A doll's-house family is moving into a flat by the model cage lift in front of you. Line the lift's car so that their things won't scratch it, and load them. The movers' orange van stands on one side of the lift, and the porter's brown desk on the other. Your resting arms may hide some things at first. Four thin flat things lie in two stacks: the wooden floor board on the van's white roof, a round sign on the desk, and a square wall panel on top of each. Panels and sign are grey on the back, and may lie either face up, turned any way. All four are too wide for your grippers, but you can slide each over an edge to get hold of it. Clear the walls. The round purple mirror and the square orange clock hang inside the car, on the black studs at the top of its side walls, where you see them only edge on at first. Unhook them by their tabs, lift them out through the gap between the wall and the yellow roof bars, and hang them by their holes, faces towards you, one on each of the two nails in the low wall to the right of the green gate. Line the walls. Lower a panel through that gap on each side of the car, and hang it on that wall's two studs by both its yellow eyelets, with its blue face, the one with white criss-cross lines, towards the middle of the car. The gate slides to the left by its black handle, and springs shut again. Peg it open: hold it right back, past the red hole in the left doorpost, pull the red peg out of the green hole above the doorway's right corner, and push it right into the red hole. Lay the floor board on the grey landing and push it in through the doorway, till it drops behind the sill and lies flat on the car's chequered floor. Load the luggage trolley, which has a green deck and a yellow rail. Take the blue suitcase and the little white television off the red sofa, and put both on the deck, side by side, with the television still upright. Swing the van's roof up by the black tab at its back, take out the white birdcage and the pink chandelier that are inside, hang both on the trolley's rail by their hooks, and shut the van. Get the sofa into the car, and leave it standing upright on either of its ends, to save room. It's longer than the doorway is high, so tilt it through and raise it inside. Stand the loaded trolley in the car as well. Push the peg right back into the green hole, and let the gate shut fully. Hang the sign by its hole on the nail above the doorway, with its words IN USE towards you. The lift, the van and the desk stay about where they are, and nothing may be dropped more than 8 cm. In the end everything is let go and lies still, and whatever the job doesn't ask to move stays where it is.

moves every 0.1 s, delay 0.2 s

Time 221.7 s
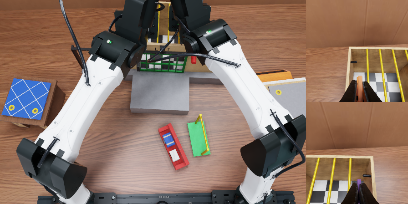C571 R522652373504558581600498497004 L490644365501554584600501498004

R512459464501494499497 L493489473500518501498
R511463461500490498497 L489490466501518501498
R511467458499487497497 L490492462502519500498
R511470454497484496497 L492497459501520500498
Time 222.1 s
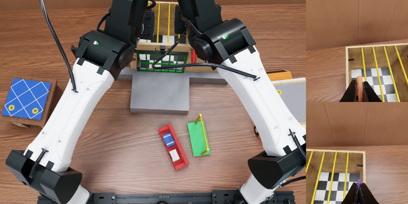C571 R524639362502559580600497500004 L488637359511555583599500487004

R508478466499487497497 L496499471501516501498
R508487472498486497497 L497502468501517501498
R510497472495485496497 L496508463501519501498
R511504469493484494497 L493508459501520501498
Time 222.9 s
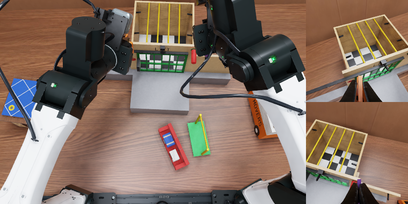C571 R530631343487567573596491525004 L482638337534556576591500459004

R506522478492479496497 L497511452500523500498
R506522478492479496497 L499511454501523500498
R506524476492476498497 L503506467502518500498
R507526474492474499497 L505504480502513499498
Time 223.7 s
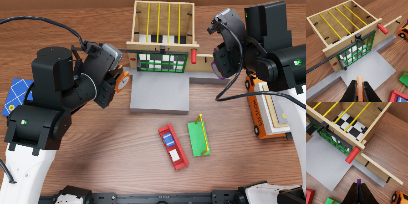C571 R538644335471579554583492556004 L479640319553555564577500436004

R493524480502467512497 L501505493501504500498
R491526486504467514497 L501504493500503499498
R490530495506469516497 L501505493500503499498
R489534503507471516497 L500505493500503499498
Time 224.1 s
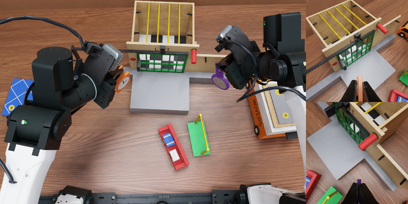C571 R540654329451578539563501577004 L479641319554555564576500435004

R489531502504477513497 L500505493500503499498
R491531502505479514497 L501504493500503499498
R493530504507481515497 L500504494500503499498
R495531503506483515497 L500504494500503500498
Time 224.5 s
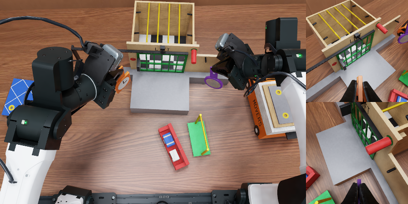C571 R539664332435570529544503590004 L479641319554555564576500435004

R496528502505486514497 L500504494
R497520503506488513497 L500504494
R497513500505491511497 L500504494
R497508501502494509497 L500504494
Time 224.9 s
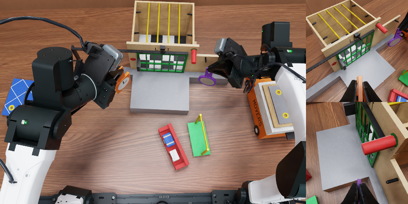C571 R538673336426562524532501595004 L479641319554555563576500435004

R498504502501496507497 L500504494
R499502504501497506497 L500504494
R500498504502498506497 L500504494
R500494505503498505497 L500504494
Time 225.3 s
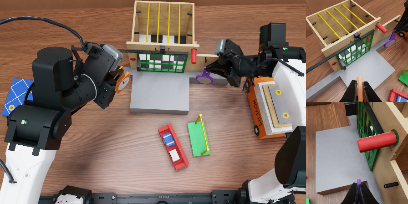C571 R538678339421558521526501597004 L479641319554555563576500435004

R500493506503498505497 L500502496
R501493507502498505497 L500501498
R500495507502498505497
R500495505501499505497
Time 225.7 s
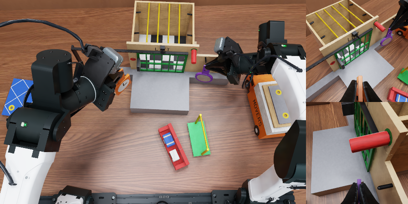C571 R538678341421557521526501597004 L479641317555555562575500434004

R500495502501499505497
R500494500501499505497
R500494499501499505497
R500494498501499505497
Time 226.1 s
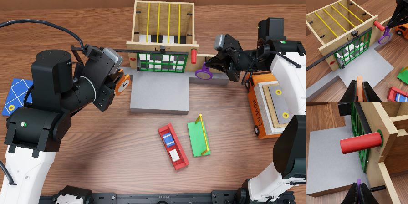C571 R538679344421557520525500597004 L479642317556555562575500433004

R500495498501499505497
R500495498501499505497
R500495498501499505497
R500495498501499505497
R500495498501499505497
R500496498501499504497
R500498498
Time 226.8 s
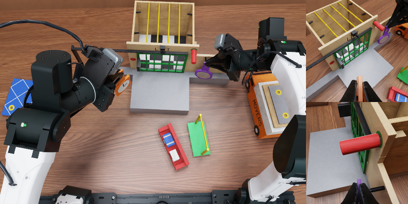C571 R538678344420557521525500597004 L479642317556555562574500433004

R500499498
hold
R500501498
R500502498
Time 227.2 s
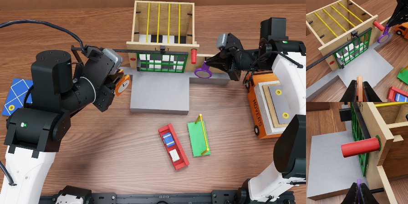C571 R538677344418553521525500597004 L479642317556555562574500433004

R500502498
R500502498
R500502499
R500502499
R500502498
R500502498
R500502498
R500502498
R500502498
R500502498
R500502501
R500502505
R500502505
R500502508
R500500511
R500498511
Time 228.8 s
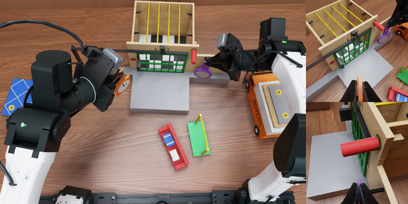C571 R538678344418553520524501597004 L479642317556555562574500433004

R500496508
R500496506
R500496505
R500496505
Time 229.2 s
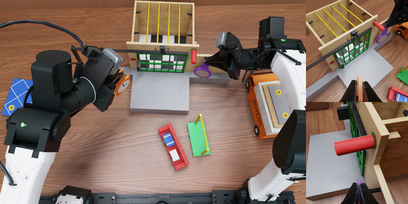C571 R538678345418553520524501597004 L479642317556555562574500433004

R500496505
R500496505
R500496505
R499497504
R500499502
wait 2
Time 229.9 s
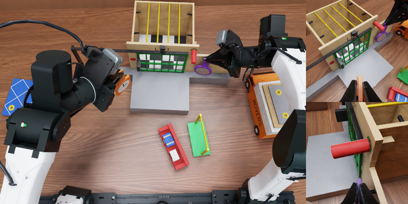C571 R538677346418553521524500597004 L479642317556555562574500433004

hold
R499501503
R500501506
R500501507
R500501504
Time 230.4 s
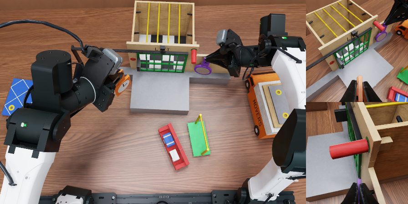C571 R538677347418553521524500597004 L479642317556555562574500433004

hold
hold
hold
R501501502 L515505500
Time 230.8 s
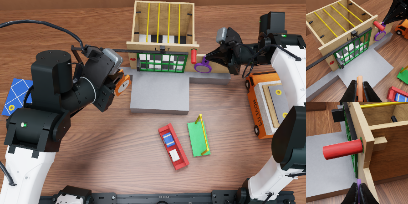C571 R538677349418553521524500597004 L479642317556555562574500433004

R501503504 L529510501501500499498
R501503504 L538515501
R500503502 L537517501498497499498
L530515503497495499498
R500501501500500499519 L530518505496494500498
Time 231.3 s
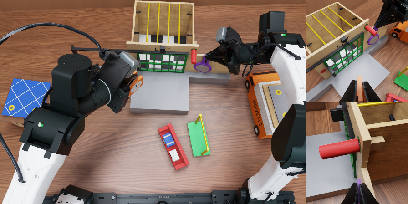C571 R538678349418553521524500597004 L489644317559553562571502430004

R501501501500501499519 L533522507496494500498
R501501501500501500513 L531521506496495500498
R509497498 L517517505496495501498
R517491495 L506511505497495501498
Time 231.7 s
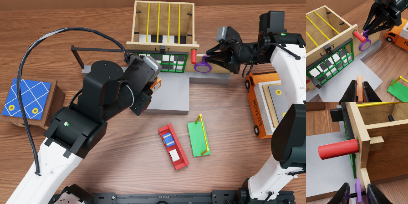C571 R538678350418553521524500597021 L500647317559552562571502430004

R522486491 L501506505498496501498
R525484490504499499500 L502505503498497500498
R512479481508500500540 L503505502
R500473475512501500540 L503505502
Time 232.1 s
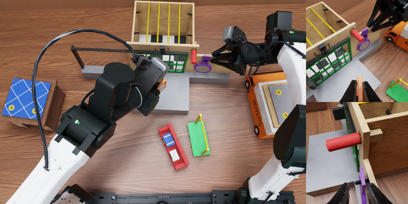C571 R542676347418554520526505596021 L503650317558553562573501431004

R493472471510502501536 L504505502
R484468471509504502519 L504505502
R477472474507506504509 L503504502
R470474471505507505500 L502503502
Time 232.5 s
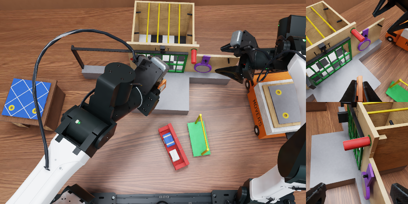C571 R546670342419553526528496596070 L503650318557553562573500432004

R475481474500506505500 L503503501
R477488472498509506500 L502502501
R476494472498511506500 L502502501
R473496468497512507500 L502502501
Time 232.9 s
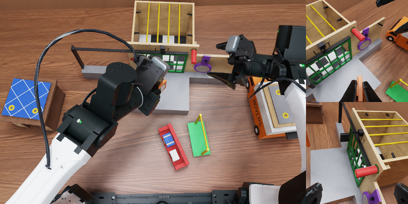C571 R537658336419545538533480592079 L504651318557554562574500433004

R475502466495514509500 L502502501
R477513466493516512500 L502502501
R481521469490517512500 L502502501
R484526471488518513500 L502502501
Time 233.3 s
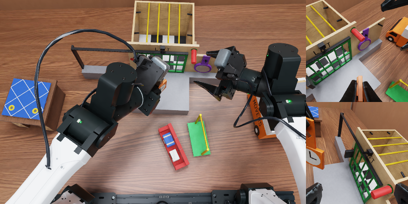C571 R528653326419534547541476588079 L504651318557554562574500433004

R486529473489519514500 L502502501
R489529476490518514500 L502502501
R492529481490518513500
R494526487491518511500
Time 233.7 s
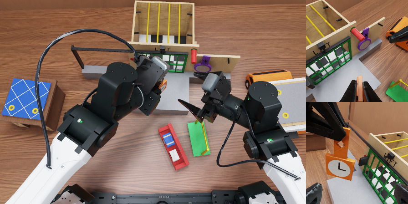C571 R519658314419525554552485584079 L504651318557554562574500433004

R496524490492517510500
R503518497494515507500
R504515505496513504500
R501512510497510502500
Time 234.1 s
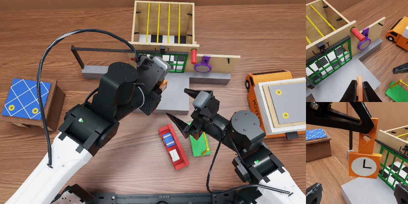C571 R513663307422519560560496580079 L504651318557554562574500433004

R498513509497507501500
R500513506497505500500
R501510505499504500500
R499507505500504500500
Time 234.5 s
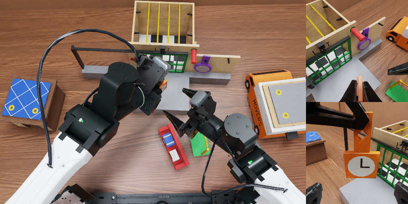C571 R511665309426519564565500576079 L504651318557554562574500433004

R498508505499503500500
R497507505499503500500
R498504505500503500500
R499501504501503501500
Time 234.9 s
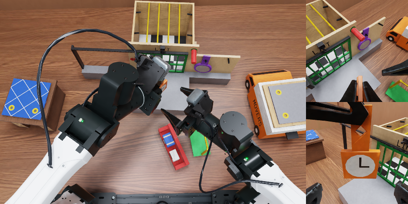C571 R510667311426520564566500575079 L504651318557554562574500433004

R501498502501503501500
R502497501501503501500
R502497501501503501500
R502497501501503501500
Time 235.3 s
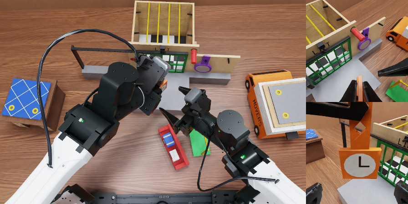C571 R509668312426520565566500575079 L504651318557554562574500433004

R502498501501503501500
R502498501501503501500
R502498500
R502498500
R502498501
R502497501
R502498501
R502498501
R502498501
R502498501
R502498501
R502498500
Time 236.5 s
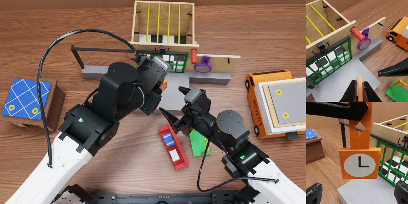C571 R509668312427520565566500575079 L504651318557554562574500433004

R502499500
R502499499
hold
hold
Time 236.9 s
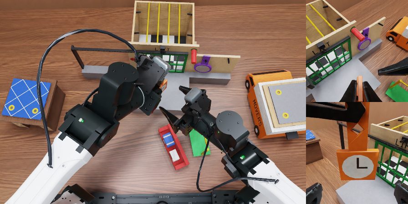C571 R509668312428520566568500574079 L504651318557554562574500433004

hold
hold
hold
hold
R500503499
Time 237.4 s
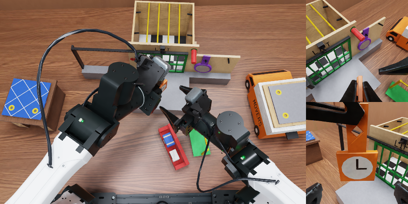C571 R510667312428519567568500573079 L504651318557554562574500433004

R500503500
R501503500
R498504502
R495505505
R492506508
R491507509
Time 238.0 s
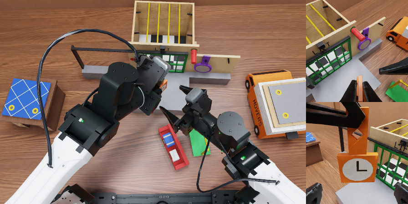C571 R509666312428518567568500573079 L504651318557554562574500433004

R491504510
R490499511
R490496511
R490494511
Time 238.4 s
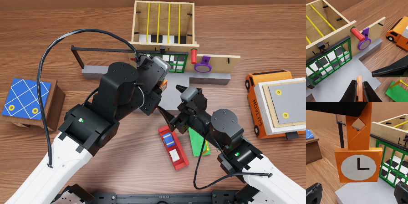C571 R507670314428520566568500573079 L504651318557554562574500433004

R492493509
R492494509
R492494510
R492494510
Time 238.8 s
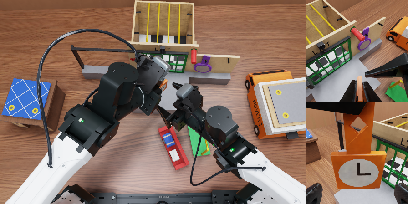C571 R505671316428521566568500573079 L504651318557554562574500433004

R494494507
R495493505
R496492505
R496493505
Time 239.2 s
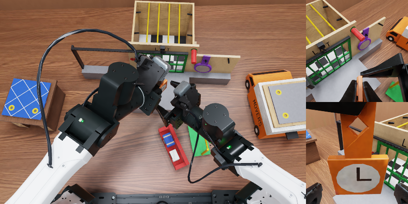C571 R504671318428521566568500573079 L504651318557554562574500433004

R496493505
R497493505
R497493504
R497493504
R497493504
R497493504
R497493504
R497495504
R498498502
hold
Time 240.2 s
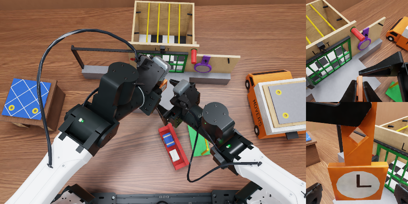C571 R503670318428520567568500573079 L504651318557554562574500433004

hold
hold
R500499501501499500461
R500499501501499500461
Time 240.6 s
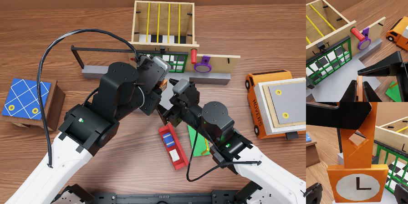C571 R503670319428520567568500573079 L504651318557554562574500433004

R500500500500499500482
R500500501500500500489
R500500501500500500489
R500500501500500500489
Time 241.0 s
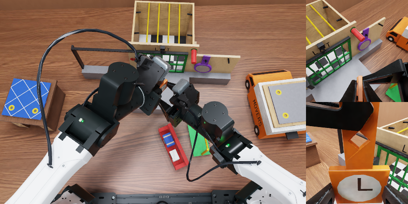C571 R502669319428519566568500574051 L504651318557554562574500433004

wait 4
L499500499500500500528
L499500499500500500528
L499500500500500500517
hold
hold
hold
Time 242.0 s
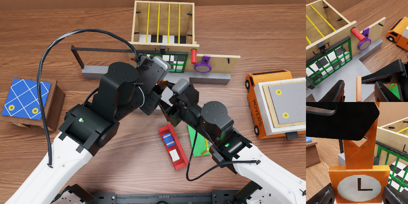C571 R502670319428519566568500574051 L504651318556554562574500433030

L495492495
L491485491
L489478489
L493472492504500498500
L494471493505500497500
L494476493504500498500
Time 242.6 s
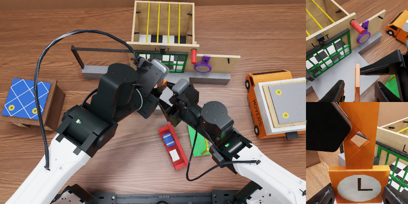C571 R502670319428519566568500574051 L502651316555558560574499433030

L493478493503500498500
L493477494504500498500
L494478494504500498500
L493479494503500498500
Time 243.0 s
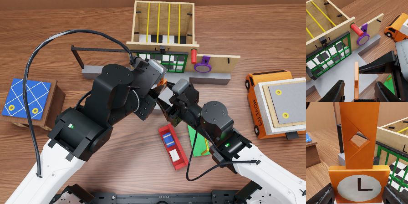C571 R502670319428519566568500574051 L501648314555557561574500433030

L493479494503500498500
L494479495503500498500
L495482497503500498500
L496484498503501498500
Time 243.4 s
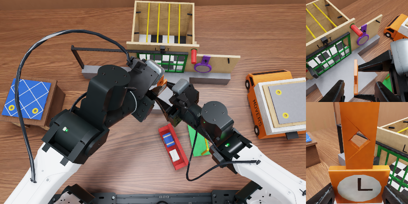C571 R502670319428519566568500574051 L500645312555557561574500433030

L496487498503501498500
L497487498503501498500
L497487498503501498500
L497487498503501498500
